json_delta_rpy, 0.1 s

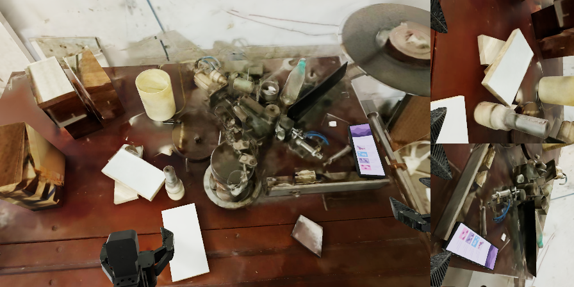R 381 -434 125, 75 31 -58, 41 -91 4, 95. L 340 201 60, 77 12 -63, 10 -99 -7, 95. Camera 171 28 743, 50 -3 -86, -7 -100 0

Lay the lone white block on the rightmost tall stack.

{"left": {"position": {"x": -6.0, "y": -22.3, "z": -4.3}, "rotation": {"roll": 0.3, "pitch": 2.0, "yaw": 1.1}}}
